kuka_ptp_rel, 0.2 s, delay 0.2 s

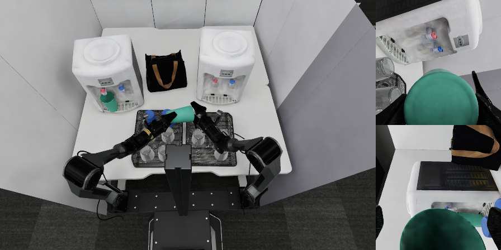R joints 36 99 -34 2 -60 88, 366 -52 249, 83 56 0, -1 1 -100, 99. L joints -31 84 -32 23 -43 -88, 320 48 262, 67 -73 -13, -12 -28 95, 61. Camera -162 -4 1091, 47 -2 -88, -3 -100 1

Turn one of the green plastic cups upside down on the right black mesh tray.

R: PTP_REL {A1 -4.15, A2 -0.46, A3 0.55, A4 -0.59, A5 0.73, A6 0.44}
R: GRIP(99.6)
L: PTP_REL {A1 -4.64, A2 -0.89, A3 -6.01, A4 -1.17, A5 14.50, A6 11.27}
L: GRIP(20.8)
